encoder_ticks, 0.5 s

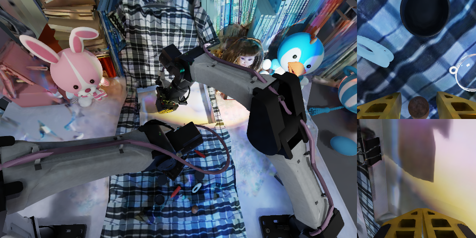R joints 36 145 126 -59 -29 23, 380 38 39, -15 50 -85, 24 -82 -52, 0. L joints -61 114 73 -41 -3 -20, 192 8 13, 10 -10 -99, -65 -76 1, 33. Camera 58 -2 574, 47 -4 -88, -4 -100 2
2459,3698,3476,1375,1714,2305,0,1353,3346,2875,1586,2019,1818,33

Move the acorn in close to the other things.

2459,3693,3475,1379,1713,2306,0,1354,3350,2874,1592,2006,1815,33
